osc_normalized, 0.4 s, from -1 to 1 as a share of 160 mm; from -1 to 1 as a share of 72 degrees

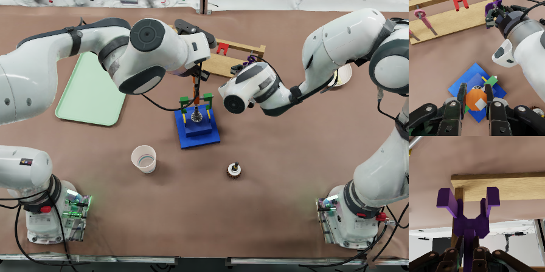R 518 -182 148, 83 -26 -50, 29 96 -2, 14. L 318 25 357, 42 -26 -87, -53 -85 -1, 22. Camera -262 6 1100, 44 -1 -90, 1 -100 2

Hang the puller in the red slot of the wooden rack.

[-0.001, -0.001, 0.000, 0.000, 0.000, 0.000, 0.99, 0.000, 0.000, 0.000, 0.000, 0.000, 0.000, 0.99]
